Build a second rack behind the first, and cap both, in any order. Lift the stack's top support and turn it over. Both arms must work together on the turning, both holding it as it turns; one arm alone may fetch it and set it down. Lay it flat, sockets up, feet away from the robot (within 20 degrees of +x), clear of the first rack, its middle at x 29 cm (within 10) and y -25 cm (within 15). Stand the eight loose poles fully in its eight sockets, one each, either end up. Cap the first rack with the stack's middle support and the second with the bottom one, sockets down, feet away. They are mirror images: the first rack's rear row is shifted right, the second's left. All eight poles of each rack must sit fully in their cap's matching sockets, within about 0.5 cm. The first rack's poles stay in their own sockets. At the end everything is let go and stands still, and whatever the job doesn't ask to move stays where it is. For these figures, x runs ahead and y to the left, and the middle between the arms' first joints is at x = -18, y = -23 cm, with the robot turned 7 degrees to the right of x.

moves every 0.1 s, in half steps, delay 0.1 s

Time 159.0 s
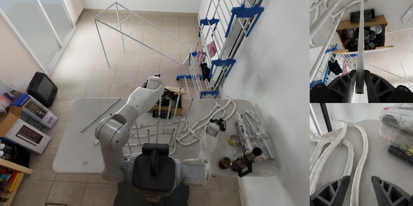C556 R648830423559555559571500429036e580788314 L512718422516581556404500527012e460656318

hold
hold
L499500505
L497502511
L496504514
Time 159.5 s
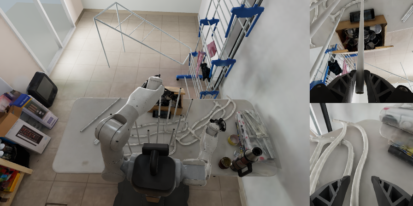C556 R648830423559555559571500429036e580788314 L512718422516581556404500528012e460656319

L494504513
L494504510
L494504510
L494504510
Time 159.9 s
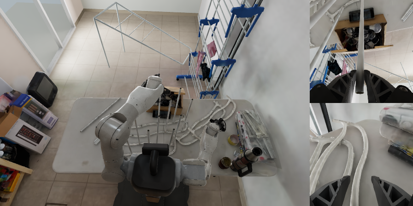C556 R648830423559555559571500429036e580788314 L512719424516581556404500528012e460657320

L494504510
L497504511
L496502509e487502514
L495502507e486502515
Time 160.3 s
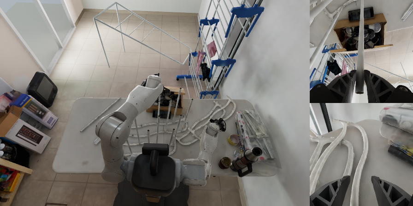C556 R648830423559555559571500429036e580788314 L511720426516581556404500527012e460657322

L498504508
L498504508
L496504509
L496504509
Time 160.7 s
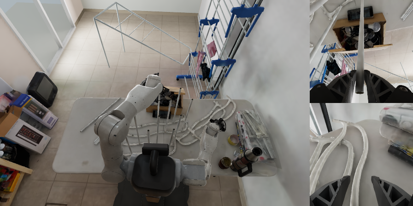C556 R648830423559555559571500429036e580788314 L510720427516581556404500528012e458658324

L496504509
L497502506
L498500504
hold
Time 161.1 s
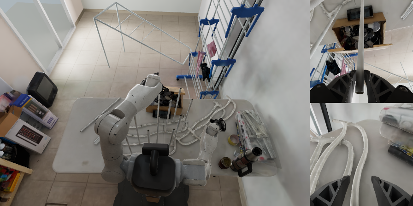C556 R648830423559555559571500429036e580788314 L510721428516581556404500527012e458658325

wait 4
L497504499
L497506499
L499510498
L499510498
L499512498
L500510500
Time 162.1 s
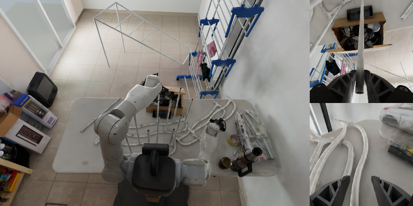C556 R648830423559555559571500429036e580788314 L510722428516581556404500527012e458658325

L500510500
L500510500
L499512498
L499510498
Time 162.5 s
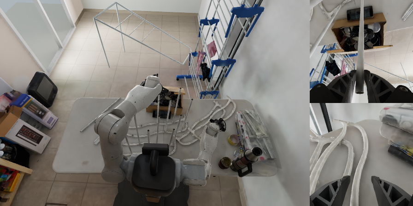C556 R648830423559555559571500429036e580788314 L510724428516581556404500527012e458658325

L500510500
L500510500
L500512500
L499510498
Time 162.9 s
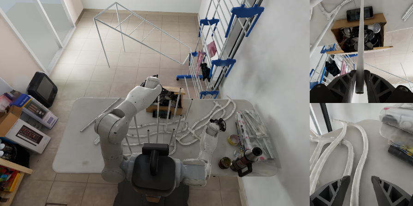C556 R648830423559555559571500429036e580788314 L510725428516581556404500527012e458658326

L501510497
L500500500
hold
hold
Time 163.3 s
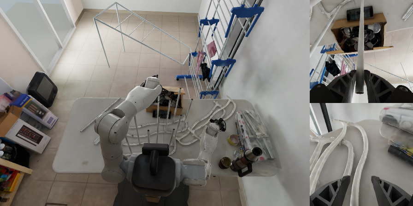C556 R648830423559555559571500429036e580788314 L510726429516581556404500527012e458658326

hold
hold
hold
hold
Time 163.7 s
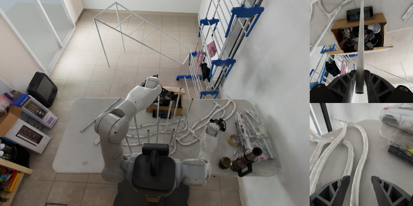C556 R648830423559555559571500429036e580788314 L510726429516581556404500527012e458658326

hold
hold
hold
hold
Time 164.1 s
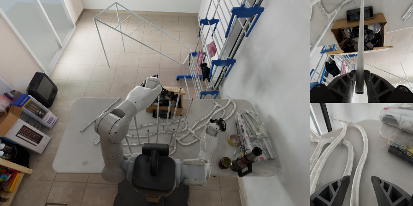C556 R648830423559555559571500429036e580788314 L510726429516581556404500527012e458658326

hold
L500502500502500499514
L500502500502500499511
L499500498500500500508
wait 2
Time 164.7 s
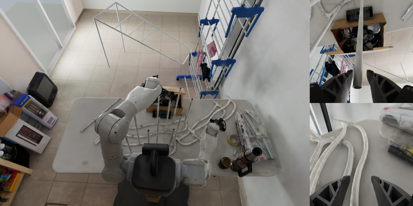C556 R648830423559555559571500429036e580788314 L510726429516581556404500527022e458658326

hold
L500484500
L500470500
L501436497
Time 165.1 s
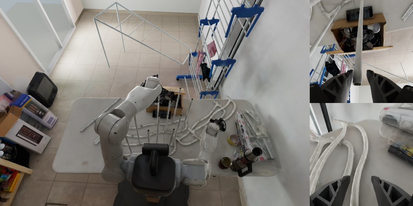C556 R648830423559555559571500429036e580788314 L510724428516581556404500527022e458658325

L500412491
L501438497
L503480501
hold
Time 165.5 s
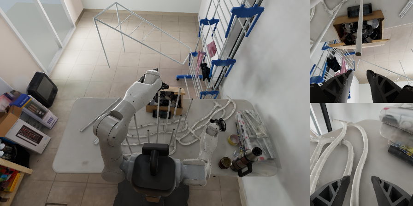C556 R648830423559555559571500429036e580788314 L509712428516581557404500527022e457657323

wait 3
L496502500499500498500e492500502
L481502504497496495500e477502508
L460502511494490490500e453504515
L443504514492486482500e434508522
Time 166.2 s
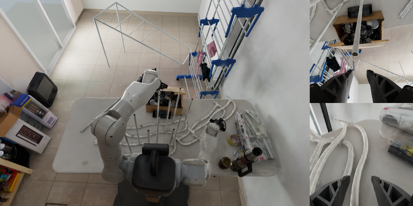C556 R648830423559555559571500429036e580788314 L506712428517581556403503525022e453658324

L426510515490482478500e414514524
L411520514484478477500e400524527
L402532510481476474500e391536528
L391542507480476472500e386548522
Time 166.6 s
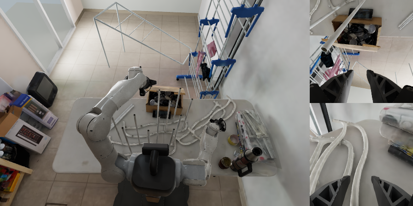C556 R648830423559555559571500429036e580788314 L489714431522583552402520509022e435662329

L387552500477474472500e384562515
L388564493475472473500e388572509
L392572484475474473500e394580501
L396578474474474475500e403586491
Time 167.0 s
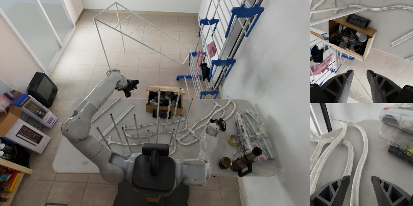C556 R648830423559555559571500429036e580788314 L465725431530586543409539485022e411675331

L406578469475476477500e416586486
L419574463476480479500e431582480
L433568463478482482500e446574478
L449556467482486485500e459562480
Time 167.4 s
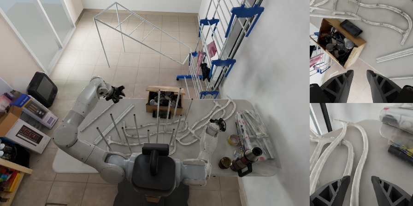C556 R648830423559555559571500429036e580788314 L445741424537587533421548463022e395692328

L465542471487490489500e471546482
L479524484492494493500e484526488
L494510494e495510496
hold
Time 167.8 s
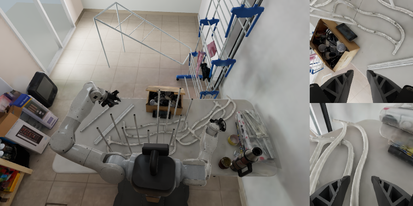C556 R648830423559555559571500429036e580788314 L438749419541587528426549454022e389701325

hold
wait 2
L495512499496494493500e495510496
L480544498488480475500e485532490
L458588494473462453500e475558480
